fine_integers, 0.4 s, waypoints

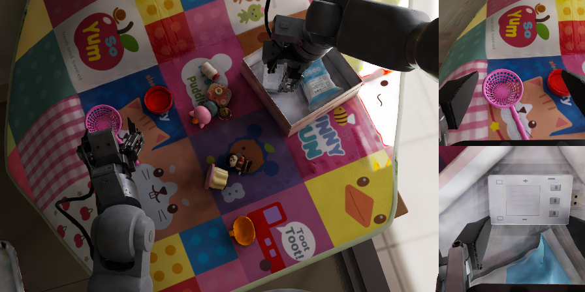R 585 -276 24, 12 18 -98, 87 -48 2, 73. L 569 128 164, 86 -12 -50, -11 -99 4, 84. Camera 131 66 1280, 27 -11 -96, -38 -93 0
58527,-27610,2449,-26129,-15429,-2944,7283,56927,12812,16380,26444,-1206,15145,8411

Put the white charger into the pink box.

58805,-27660,2025,-26136,-15362,-3151,8783,58669,9799,13546,27622,-1107,13563,8430
